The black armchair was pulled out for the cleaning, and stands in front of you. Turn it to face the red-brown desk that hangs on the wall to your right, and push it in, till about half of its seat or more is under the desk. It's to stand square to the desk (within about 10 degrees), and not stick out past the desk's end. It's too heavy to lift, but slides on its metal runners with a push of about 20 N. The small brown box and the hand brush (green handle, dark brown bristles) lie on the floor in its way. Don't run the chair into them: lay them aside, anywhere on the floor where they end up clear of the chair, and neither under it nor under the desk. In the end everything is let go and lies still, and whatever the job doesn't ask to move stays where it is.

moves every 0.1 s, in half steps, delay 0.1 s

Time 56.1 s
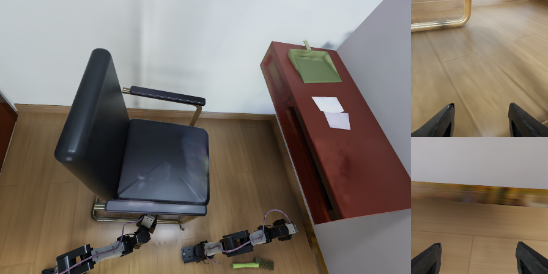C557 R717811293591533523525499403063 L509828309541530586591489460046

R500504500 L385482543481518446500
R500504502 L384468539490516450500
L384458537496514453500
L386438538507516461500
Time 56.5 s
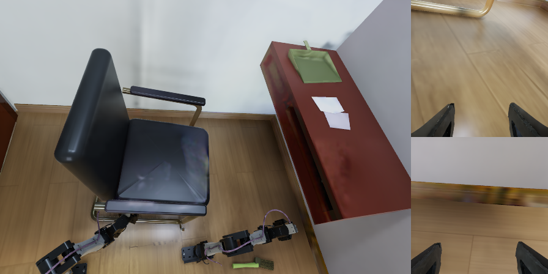C557 R717811293591533523525499403063 L487831319546533582588469464046

L390422540514518466500
R500504500 L396402541522522477500
L404392539529528487500
L417378533535532498500
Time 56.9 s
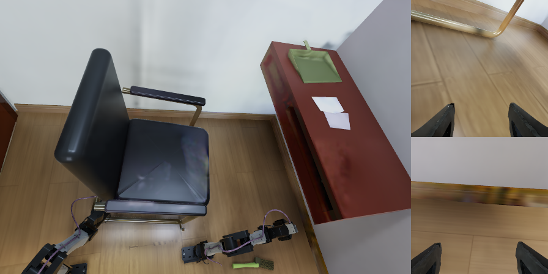C557 R717811293591533523525499403063 L461823331549524584582455465046

L428368532537534506500
L439352526543536511500
L442346517544536516500
L453344504544538518500
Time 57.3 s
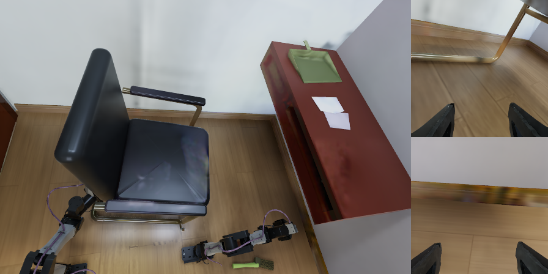C557 R717811293591533523525499403063 L443805340555511583580462452046

L460340495543538520500
L476332484545538520500
L486330475546538518500
L503348468540536515500
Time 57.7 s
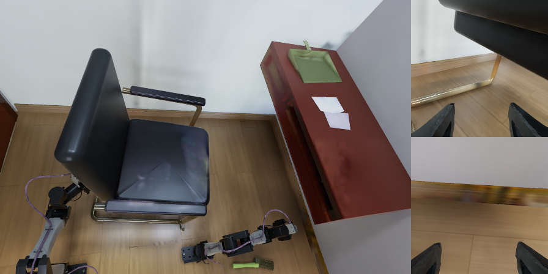C557 R717811293591534523525499403063 L434783344563499578576478439046

L510370467534532514500
L515426472521524510500
L509470481509516506500
L504502489501510504500
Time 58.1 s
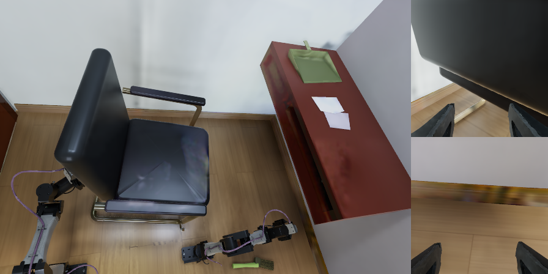C557 R717811293591534523525499403063 L434760342574488566567496425046

L501504492500506502500
L499500492
L497496493
L497496493
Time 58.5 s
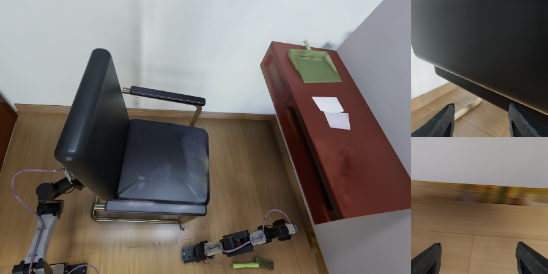C557 R717811293591534523525499403063 L434761341576489564564496424046

L499496496
L501496496
L501496496
L500496498
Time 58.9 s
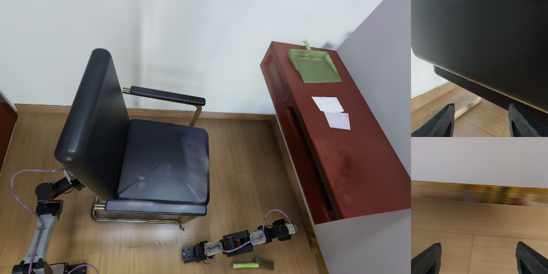C557 R717811293591534523525499403063 L434761341576489564564496423046

L500496498
L500496498
L500496498
L500496498
L500496498
L500496498
L524484504502500500460
L549472512502500500460
L558464516502498500475
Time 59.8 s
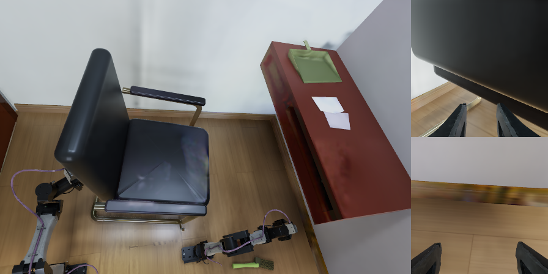C557 R717811293591534523525499403063 L434761341576489564564497423025

L561466521
L567484501498510502500
L580498481497524504500
L590506458499538506500
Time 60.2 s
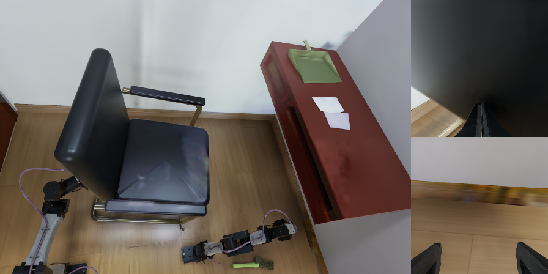C557 R717811293591534523525499403063 L445753340578487561561501421000

L610504436501552508500
L634506429501552508500
L655508421501554508500
L674510420499550506500
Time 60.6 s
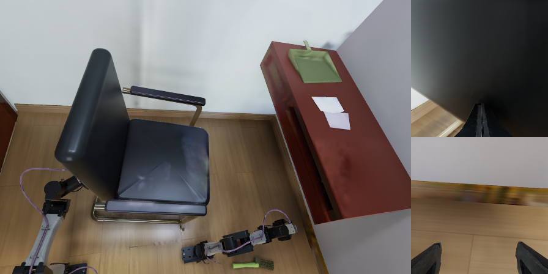C557 R717811293591534523525499403063 L446753340578487561562502421000

L682514417497550506500
L689516416497548506500
L686520418497546506500
L686524420495540505500
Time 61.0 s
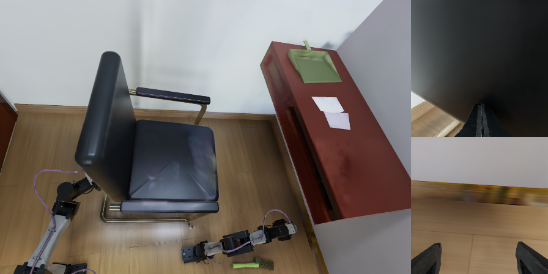C557 R717811293591534523525499403063 L459753339578487561561501421000

L685528426493536505500
L680532433493532507500
L674536440493530507500
L675540447492528509500
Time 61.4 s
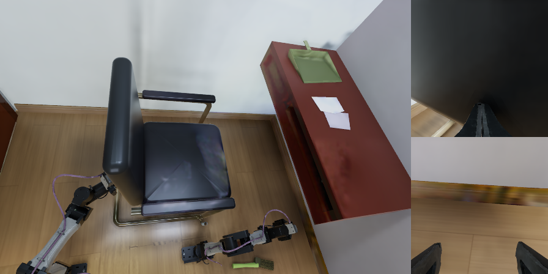C557 R717811293591534523525499403063 L475753335578487561562500421000

L678544453490524509500
L680548455490524509500
L682554458490526510500
L677556459490532510500
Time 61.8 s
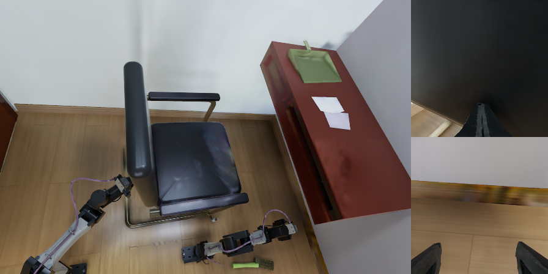C557 R717811293591534523525499403063 L490753334576487564564500424000

L670560464490534510500
L666564467490536512500
L663568469490534512500
L663570473488534512500
